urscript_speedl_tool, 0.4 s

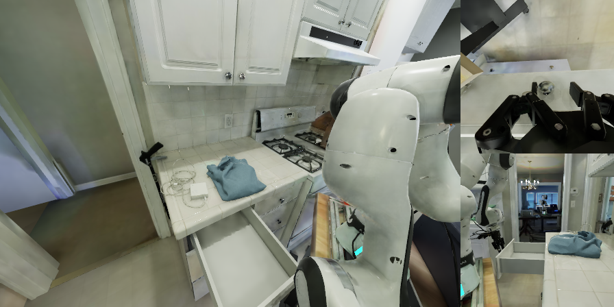R 177 633 112, -9 94 32, -90 6 -42, 52. Camera 527, 3 50 86, 100 -6 0

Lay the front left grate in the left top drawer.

speedl(in_tool([-0.177, -0.066, -0.171, 0.07, 0.11, 0.37]), a=5)
rq_move(99)
